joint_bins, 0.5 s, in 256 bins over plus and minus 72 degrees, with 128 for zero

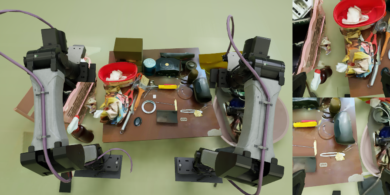R joints -13 74 90 -78 -6 -11, 277 -276 308, 47 0 -88, -2 -100 -1, 90. L joints 12 75 92 -78 6 11, 283 273 313, 48 -1 -88, -1 -100 0, 90. Camera -107 9 850, 48 1 -87, 4 -100 0

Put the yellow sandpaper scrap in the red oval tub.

132 128 114 134 129 109 245 128 128 128 128 128 128 255
